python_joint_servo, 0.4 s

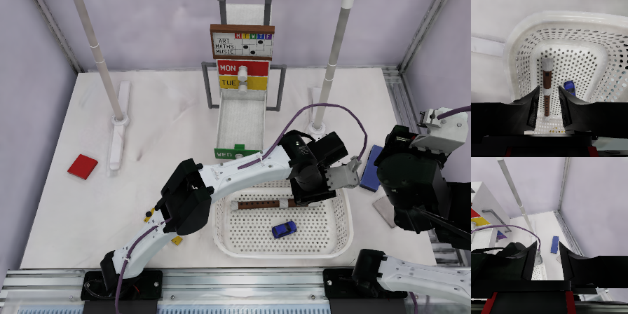R joints 63 42 76 -69 77 34, 183 -305 392, 95 -28 -13, -28 -96 0, 47. L joints -65 136 126 -58 6 20, 215 -169 80, 5 -36 -93, -100 -7 -3, 39. Camera -175 0 944, 51 2 -86, 0 -100 -2
right.servo_j([1.108, 0.726, 1.330, -1.205, 1.344, 0.589])
right.gripper.move(0.047)
left.servo_j([-1.140, 2.380, 2.197, -1.020, 0.102, 0.351])
left.gripper.move(0.039)

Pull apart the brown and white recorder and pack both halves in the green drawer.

right.gripper.move(0.048)
left.servo_j([-1.131, 2.406, 2.214, -1.059, 0.119, 0.355])
